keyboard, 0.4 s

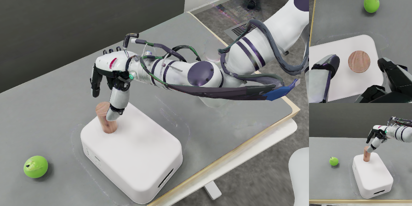R -134 546 360, -35 90 -27, -58 2 81, 65, tips 33 23 153, 30 114 160, 2 70 89, -17 70 84, -36 71 81. Camera 753, -1 84 55, 100 1 0

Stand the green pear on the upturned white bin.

> a53 f1 s13 i1 q6 l1 z10 thumb 0 -1 0 index 0 1 0
